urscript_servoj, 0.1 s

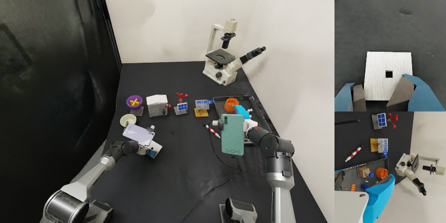R joints -13 52 -60 20 52 26, 349 -315 270, 78 0 -62, 62 -2 78, 113. L joints -21 80 -47 -24 31 162, 329 94 41, 49 -34 -80, -53 -85 4, 105. Camera -112 -6 858, 66 1 -75, 1 -100 -1
servoj([-0.2299, 0.9144, -1.0523, 0.3480, 0.9027, 0.4553]) # right
rq_move(64) # right
servoj([-0.3701, 1.3986, -0.8277, -0.4174, 0.5354, 2.8265]) # left
rq_move(78) # left

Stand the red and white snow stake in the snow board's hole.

servoj([-0.2273, 0.9222, -1.0402, 0.3363, 0.9037, 0.4645]) # right
rq_move(62) # right
servoj([-0.3614, 1.3841, -0.8320, -0.3938, 0.5436, 2.8209]) # left
rq_move(76) # left
